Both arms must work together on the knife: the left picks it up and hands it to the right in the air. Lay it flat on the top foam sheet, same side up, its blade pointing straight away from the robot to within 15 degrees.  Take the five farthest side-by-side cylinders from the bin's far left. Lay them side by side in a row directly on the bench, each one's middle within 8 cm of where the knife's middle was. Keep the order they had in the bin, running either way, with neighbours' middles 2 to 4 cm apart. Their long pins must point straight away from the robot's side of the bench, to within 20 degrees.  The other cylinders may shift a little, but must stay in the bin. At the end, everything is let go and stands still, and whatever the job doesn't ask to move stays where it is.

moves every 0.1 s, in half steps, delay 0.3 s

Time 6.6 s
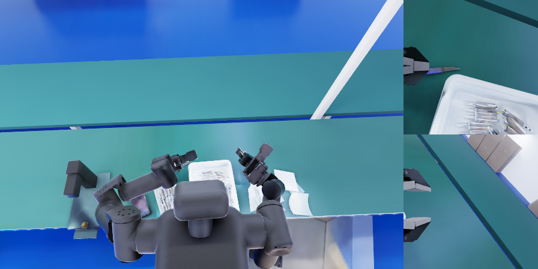C559 R545777389479555580578559480039e557769268 L466798382515590542534535413000e399745313

L449502493478492492540
L413504496468486489534
L398510489460484483514
L408536500470484486500
L435564501479488491500
L471584492487496494500
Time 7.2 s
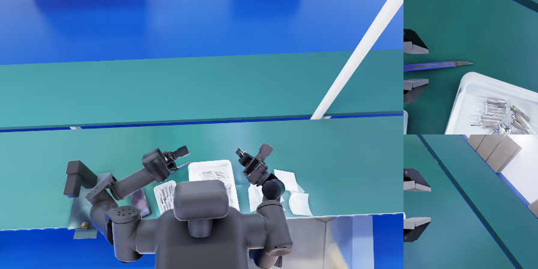C559 R545777389479555580578559480039e557769268 L452799379521595521542510410041e394743311

L485586496
L499570494
L501552493
L500526497
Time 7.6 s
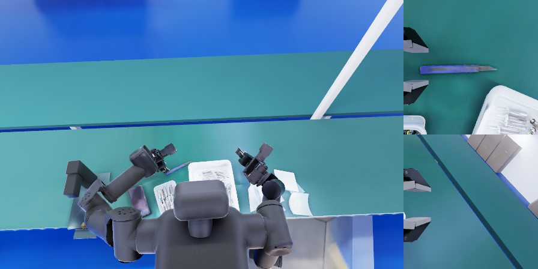C559 R545777389479555580578559480039e557769268 L444813380525596515546502411042e391743307

L501512496
hold
hold
hold
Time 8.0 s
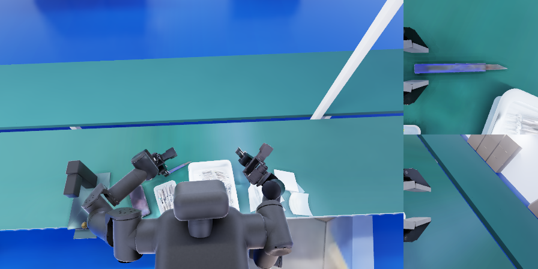C559 R545777389479555580578559480039e557769268 L444819379525596514546501411042e392746305

hold
L500506497500498500500
L500510497
L500510497
L501508498500496500490
L501508498500496500490
L500508497498498499493
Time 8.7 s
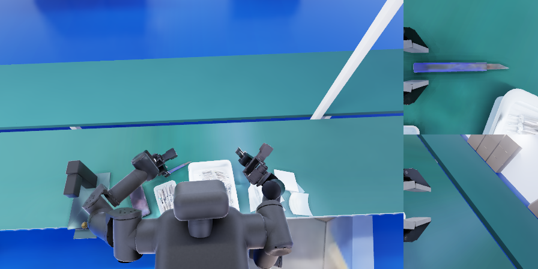C559 R545777389479555580578559480039e557769268 L444821378524596514547501412042e393746305

L498510499
L500510500
L501508498500498500500
L500508500
